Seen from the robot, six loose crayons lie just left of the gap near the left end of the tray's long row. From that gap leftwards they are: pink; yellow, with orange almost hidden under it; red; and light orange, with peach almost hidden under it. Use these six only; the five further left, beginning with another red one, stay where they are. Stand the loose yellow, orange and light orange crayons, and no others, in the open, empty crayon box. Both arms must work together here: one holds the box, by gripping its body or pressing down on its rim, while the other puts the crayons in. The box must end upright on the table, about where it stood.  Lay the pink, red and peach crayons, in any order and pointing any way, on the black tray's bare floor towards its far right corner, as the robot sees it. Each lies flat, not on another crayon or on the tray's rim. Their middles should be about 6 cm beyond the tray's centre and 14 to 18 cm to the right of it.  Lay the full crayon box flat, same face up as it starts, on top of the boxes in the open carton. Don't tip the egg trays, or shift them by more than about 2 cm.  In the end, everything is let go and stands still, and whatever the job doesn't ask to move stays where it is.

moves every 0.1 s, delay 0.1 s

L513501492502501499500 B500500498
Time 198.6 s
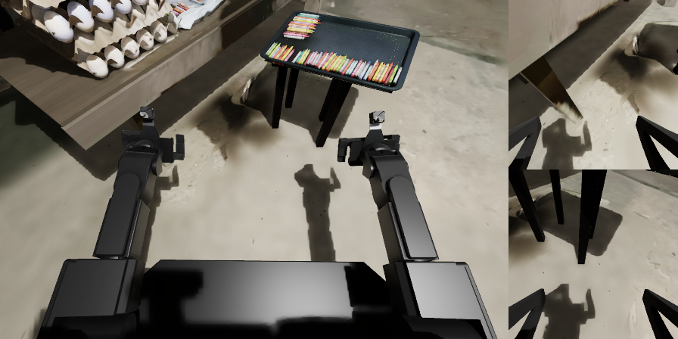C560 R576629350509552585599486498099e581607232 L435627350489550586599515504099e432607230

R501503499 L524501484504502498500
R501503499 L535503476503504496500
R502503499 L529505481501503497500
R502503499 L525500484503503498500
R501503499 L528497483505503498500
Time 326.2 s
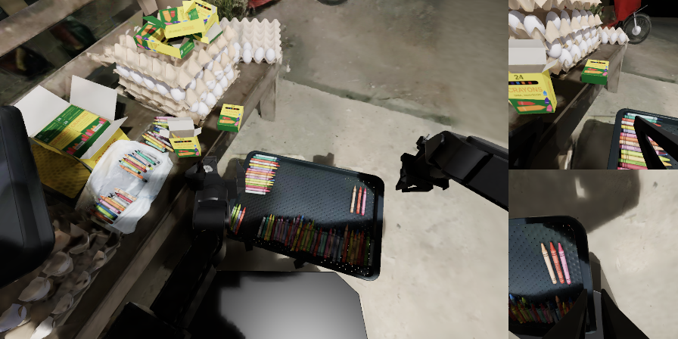C559 R602636313494600496592504462014e632554253 L479625329498524597600500503094e443605216

B500479494
B500480494
B500480494
B500480494
B500480494
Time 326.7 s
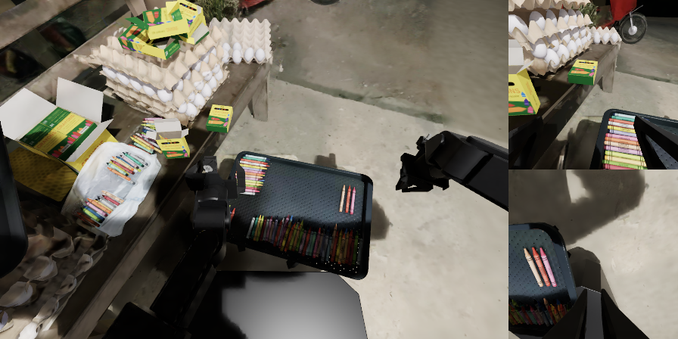C560 R604640315494600496593504463014e634558256 L481628330497524597600500503094e446609218

B499480494
B499479494
B499479494
B500479494
B500479494
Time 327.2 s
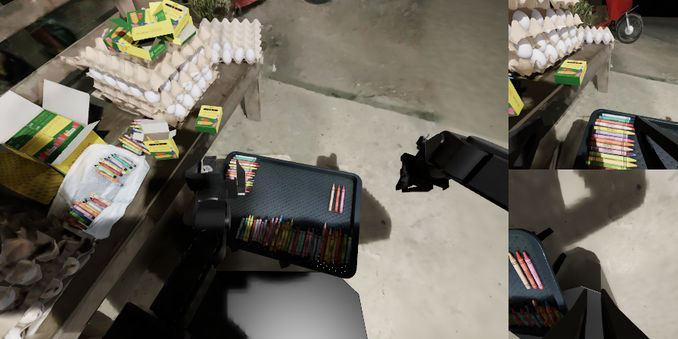C559 R602638316494600496592504462014e632557256 L480627332498524597600500502094e443608220

B500480494
B500480494
B500480494
B500480494
B500479494
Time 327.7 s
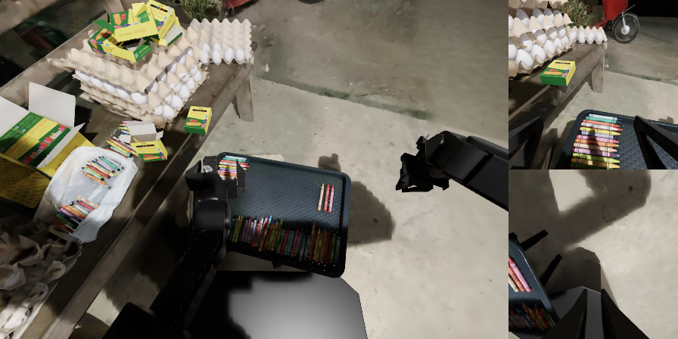C559 R602639320494600496592504462014e632557260 L479628336498524597600500502094e443608223

B500479494
B500479494
B500479494
B500480494
B500480494
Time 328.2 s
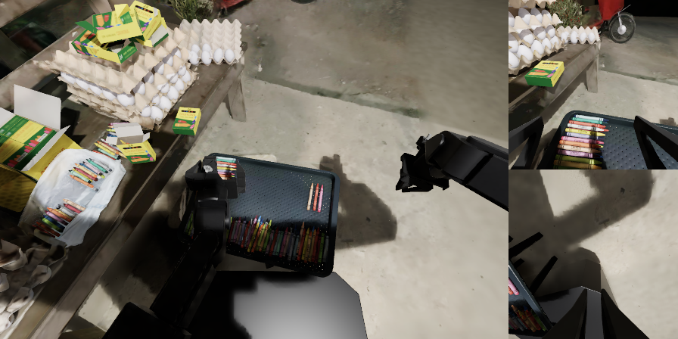C560 R600642317494600496592504462014e630561258 L478631333498524597600500502094e442612221

B499480494
B499480494
B499479494
B500479494
B500479494
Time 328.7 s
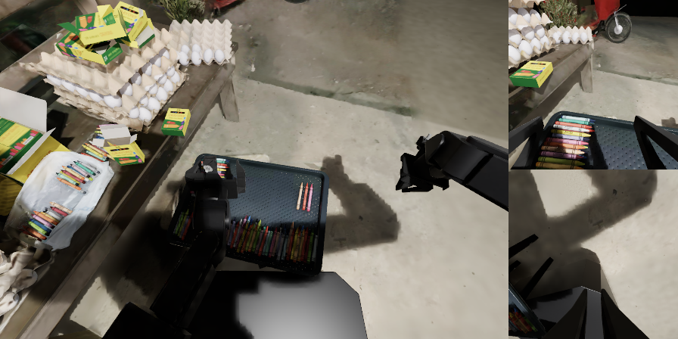C560 R603637318494600496592504462014e633556259 L480626335498524597600500502094e444606223

B500479493
B500479494
B500480494
B500480494
B500480494
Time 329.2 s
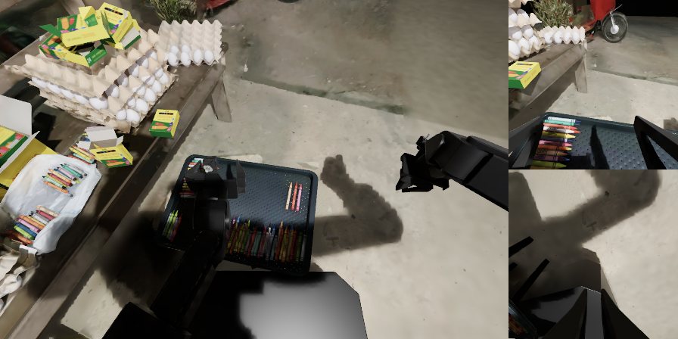C560 R600640315494600496592504461014e629558255 L477629332498524597600500502094e440609220

B500479494
B500479494
B500479494
B500484495
B499489497
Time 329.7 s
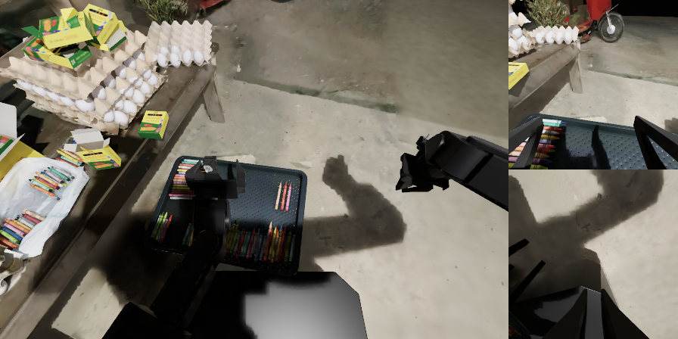C560 R601636314494600496593504464014e631555255 L478625327496524597600500504094e443606214

B499494499
hold
hold
hold
L480501512493498499495
L461502523486496498495
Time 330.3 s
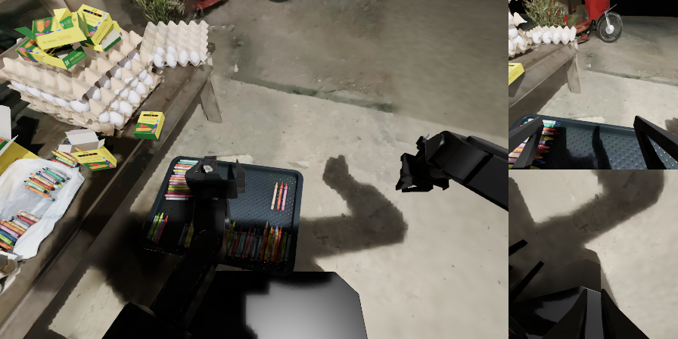C560 R596644318494600496593504463014e626562258 L473635332497531595600498503093e436613223

L445492536487494499495
L441488538487493499500
L446492535487493499500
L447495533486494499500
L445500532484494499500
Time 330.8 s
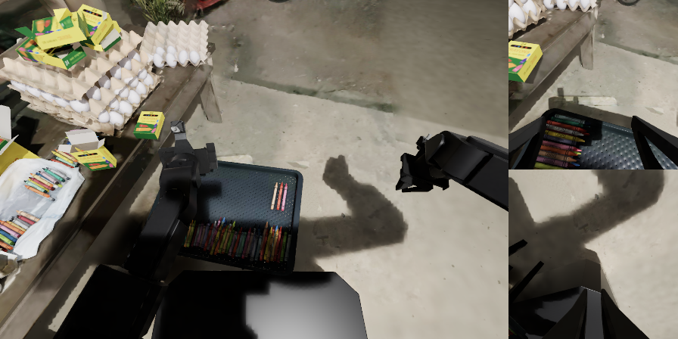C560 R596644318494600496593504463014e626562258 L451633348492556582599496513088e427609237

L441502532484493500500
L442504531484493500500
L443505529484493500500
L445508523488494500500
L448510517492495500500
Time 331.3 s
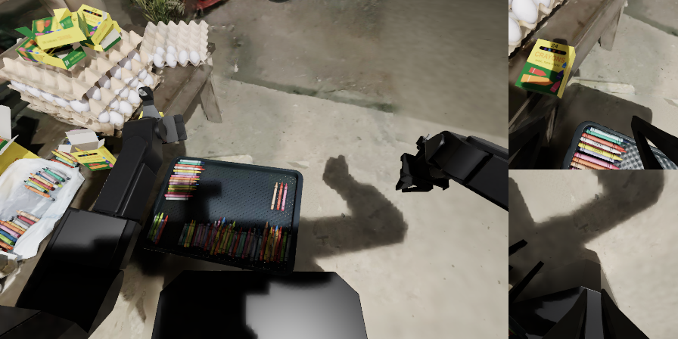C560 R596644318494600496593504463014e626562258 L427633363488575565598498521088e417602254

L452516508494496500500
L455517504496497500500
L469512501497497501500
L482506499498497501500e499499501
L494501501
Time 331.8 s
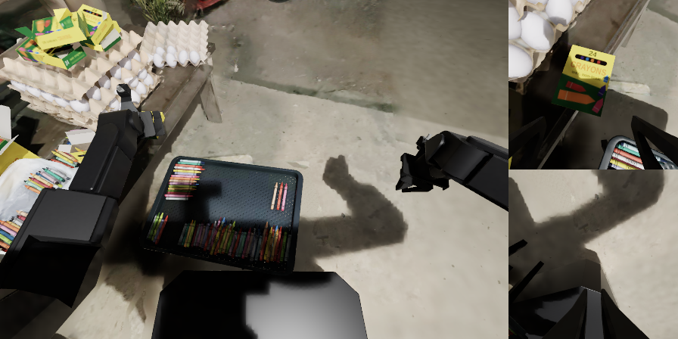C560 R596644318494600496593504463014e626562258 L412638365485578561597501523088e412598259

L496501500
L501503500
L501503500
L501502500
hold
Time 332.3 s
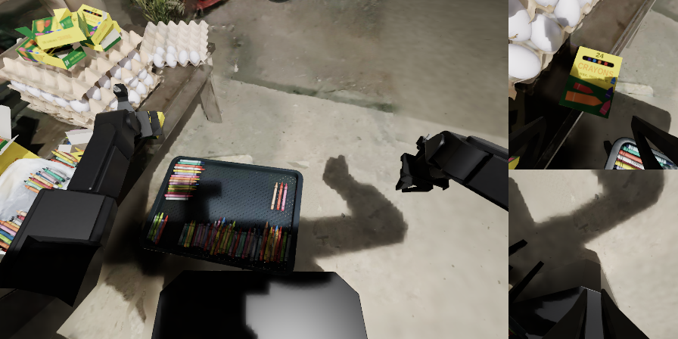C560 R596644318494600496593504463014e626562258 L412639365485578560597500524088e412598260

hold
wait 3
L499508505
L497517511
L495522511499501500500
L496521508
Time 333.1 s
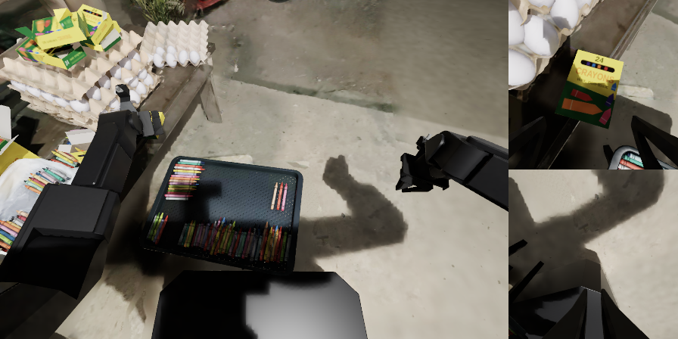C560 R596644318494600496593504463014e626562258 L410643370485577562597500523088e413597263

L496515503
L499512503
L501510506
L501511505
L501507502
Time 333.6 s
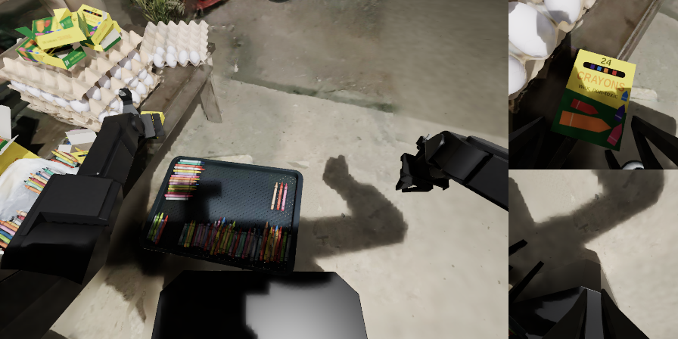C560 R596644318494600496593504463014e626562258 L409648372485578561597500524088e414595267

L501507501
L501507503
L501507504
L502507504
L502507502
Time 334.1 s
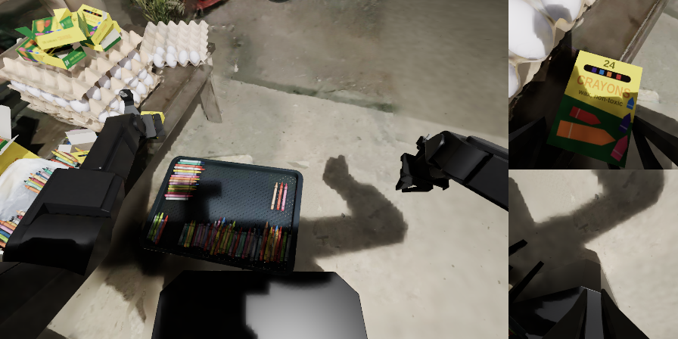C560 R596644318494600496593504463014e626562258 L408650374485578561597500524088e415594269

L502505501
L502502500
L503501500500501500492
L503500500500501500492
L502500500500501500485
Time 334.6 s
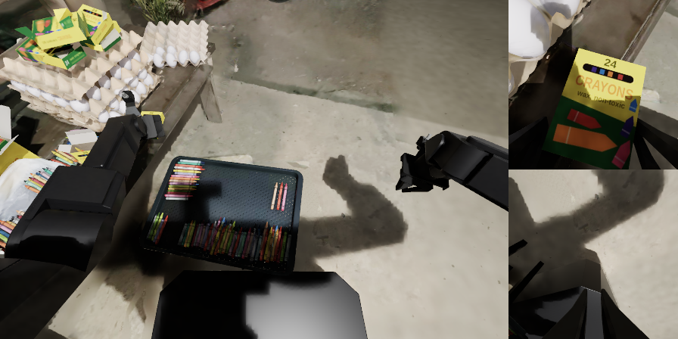C560 R596644318494600496593504463014e626562258 L408651374485578561597500524080e415593270

L501500500500500500485
L500500500500500500485
L501500500500500500492
L500500500500500500492
L500500500500500500492
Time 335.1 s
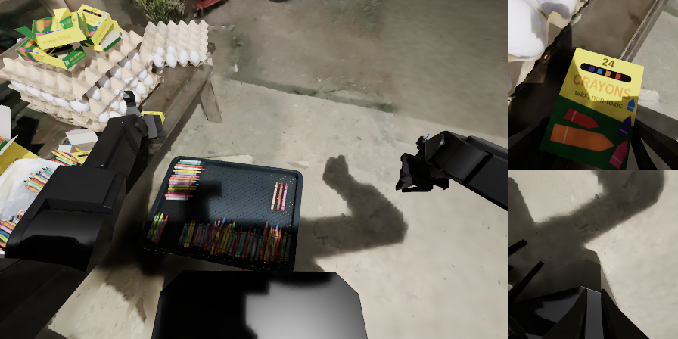C560 R596644318494600496593504463014e626562258 L409651374485578561597500524079e415593270

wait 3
L503489498
L505477497
L509465498
L509461496503499501490
L511455492503495502490
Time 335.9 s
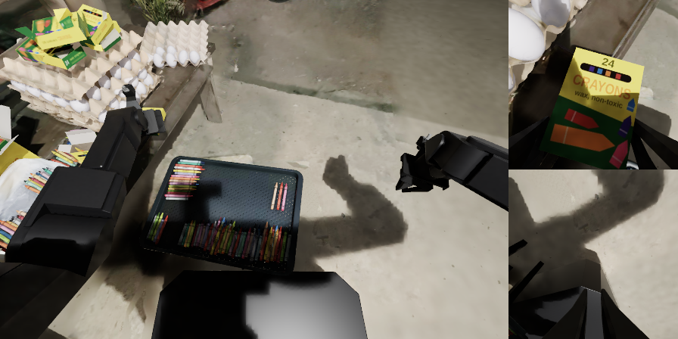C560 R596644318494600496593504463014e626562258 L412641372484581557596500528079e416595268

L514450489503493502490
L521446487505492500490
L523446484505490500490
L510453479504490500490
L498460477504489500490
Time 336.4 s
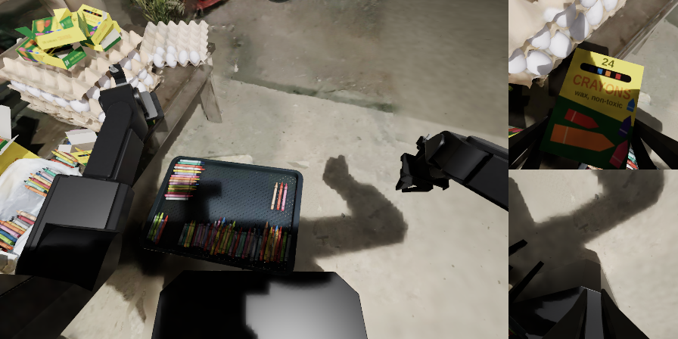C560 R596644318494600496593504463014e626562258 L417622364474580553590500544079e417598264

L477470470503487502490
L466477467503487501490
L451481463503485502490
L441480462502483503490
L443480463502483503490
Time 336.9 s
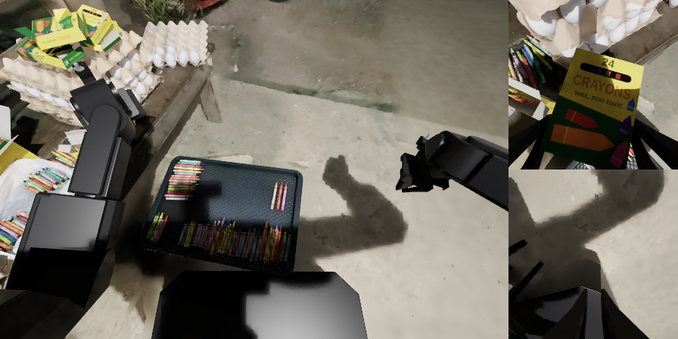C560 R596644318494600496593504463014e626562258 L401613347460580544575500567079e413599256

L446481465502484502490
L444484469502485502490
L440486473502485503490
L437489479501485503490
L435494482500486502490
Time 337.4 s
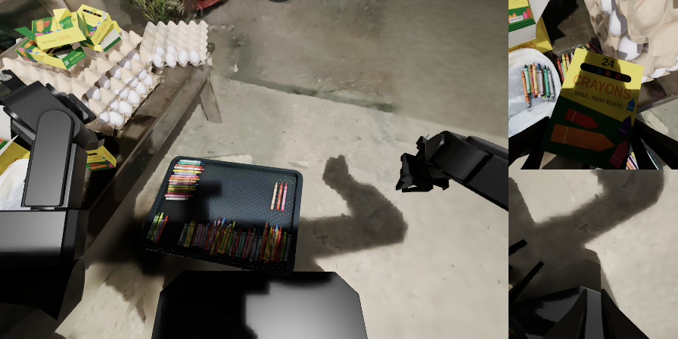C560 R596644318494600496593504463014e626562258 L377609337450579535557499582079e405597252

L433499486499485501490
L431496489500485502490e485487506
L432493493501485501490
L432494491500485501490
L432495489500486501490
